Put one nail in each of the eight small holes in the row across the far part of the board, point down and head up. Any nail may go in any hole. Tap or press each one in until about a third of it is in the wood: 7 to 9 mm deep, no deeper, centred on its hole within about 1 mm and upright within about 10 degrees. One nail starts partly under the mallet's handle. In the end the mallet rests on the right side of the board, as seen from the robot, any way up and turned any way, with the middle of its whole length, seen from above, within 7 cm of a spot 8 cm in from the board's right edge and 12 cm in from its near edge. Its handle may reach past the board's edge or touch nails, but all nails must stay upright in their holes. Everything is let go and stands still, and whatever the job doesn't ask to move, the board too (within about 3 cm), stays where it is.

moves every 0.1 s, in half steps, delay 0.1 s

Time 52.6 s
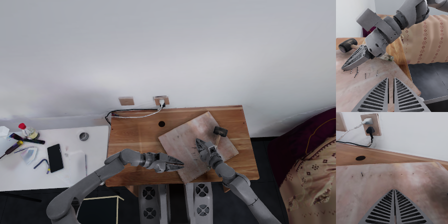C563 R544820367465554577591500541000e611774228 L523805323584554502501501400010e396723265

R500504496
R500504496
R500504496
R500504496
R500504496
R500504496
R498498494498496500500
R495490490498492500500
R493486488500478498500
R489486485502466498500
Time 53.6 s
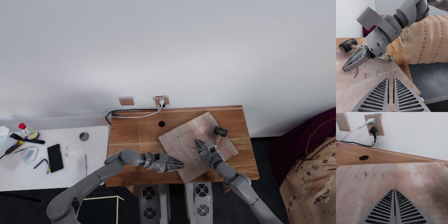C563 R542819365461555574589501547000e613773230 L523805323584554502501501400010e396723265

R493486488502456498500
R493484488502448498500
R495484490504444498500
R489488489504444498500
R488484495504446498500
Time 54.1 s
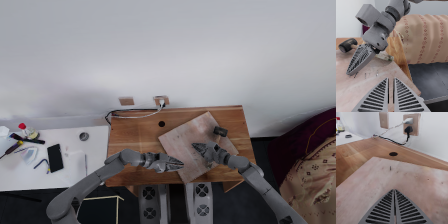C563 R537818358432555548559502581000e625762239 L523805323584554502501501400010e396723265

R488478499504444500500
R486480501506444500500
R482476507508446502500
R480478505506452502500
R480478507506458502500
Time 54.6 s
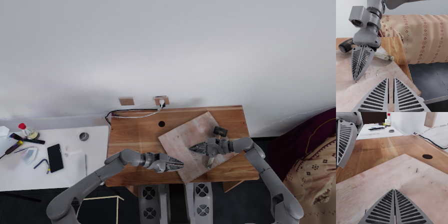C563 R533819352417556509512502599000e619761260 L523805323584554502501501400010e396723265

R480482509506464502500
R481486509504470502500e456474580
R486492507504480502500e479470557
R497492516506490500500
R497494514
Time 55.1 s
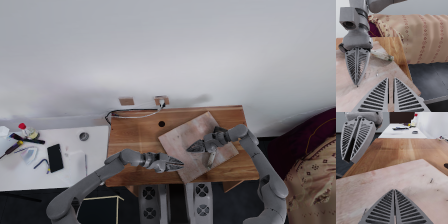C563 R530820350417555487486501599000e608758277 L523805323584554502501501400010e396723265

R496496506
R498498502e510486509
Re510486507
R500500500
R500500500500500500500
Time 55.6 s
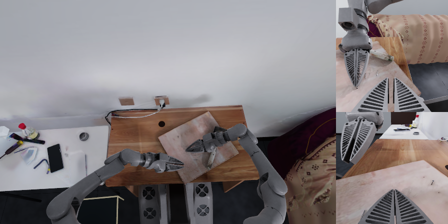C563 R529820350417554486484501599000e608757279 L523805323584554502501501400010e396723265

hold
hold
hold
hold
R500498500500500500514
R500496500500500500512
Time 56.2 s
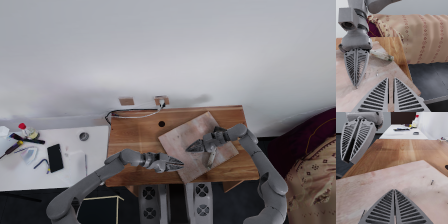C563 R529820350417554486484501599001e609756279 L523805323584554502501501400010e396723265

R504484498500500500510
R508470496e534474498
R535454486500506502500e569460474
R565440483504510500500
R578464472502510500500
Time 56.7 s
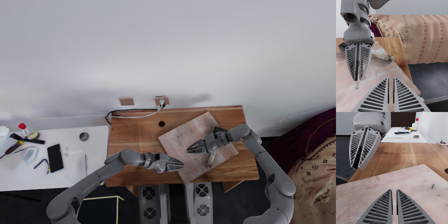C563 R532813347416553487485501599010e617752276 L523805323584554502501501400010e396723265

R574486470500510500500
R561494473502508500500
R539494484502506500500
R529500487502506502500
R525504489502506502500
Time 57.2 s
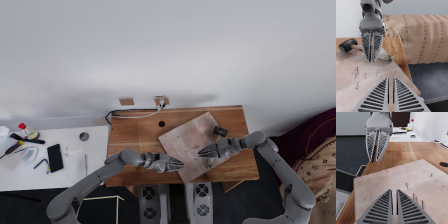C563 R546810340416553493492501600010e630746265 L523805323584554502501501400010e396723265

R525506487e519482481
R519502491502504502500e515484487
R516496501
R510496501
R504502500
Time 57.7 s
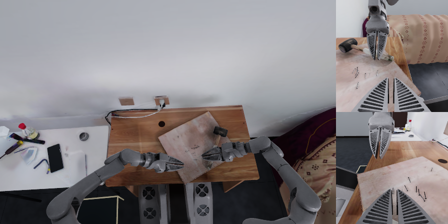C563 R551812338415552496495500600010e633743261 L523805323584554502501501400010e396723265

R502506500
R500508498
R500510498
R500510498500502500500
R500508500
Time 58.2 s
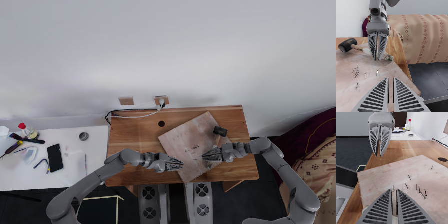C563 R552814337415552496496500600010e633744260 L523805323584554502501501400010e396723265

hold
hold
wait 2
R484500499
R470502498502502500500
R460510494500504500500
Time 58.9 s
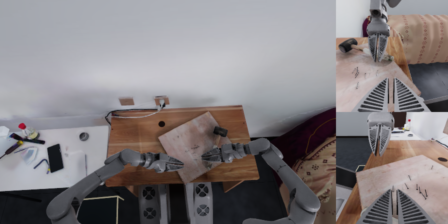C563 R550815337415552497496499600010e633744260 L523805323584554502501501400010e396723265

R458520492
R468520492
R474516495
R486510497
R494504498
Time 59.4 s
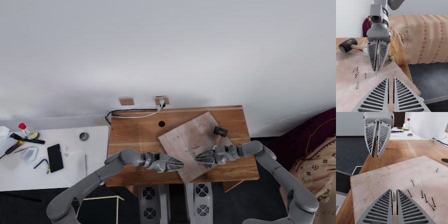C563 R542818336414552499498499600010e632746259 L523805323584554502501501400010e396723265

hold
hold
hold
hold
R500504500
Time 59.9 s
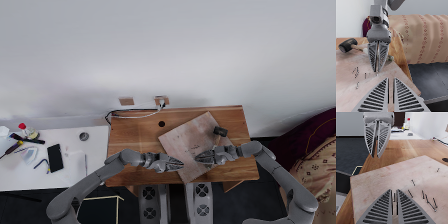C563 R541818336415552498498500600010e632746259 L523805323584554502501501400010e396723265

R500508498
R502508500
R502506500
hold
hold
hold
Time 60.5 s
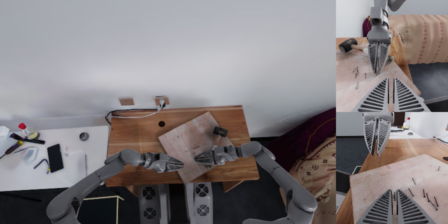C563 R542820336415552499498500600010e632746259 L523805323584554502501501400010e396723265

hold
R500502500500502500489
R500502500500502500489
hold
hold
hold
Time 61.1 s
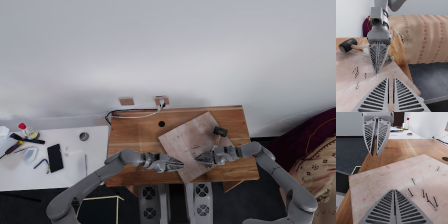C563 R541820336414552499499499600000e632746259 L523805323584554502501501400010e396723265

hold
R502486502
R504472504
R507462518510490493500
R510460533521480485500
R509456549529470480500
R509458557533466478500
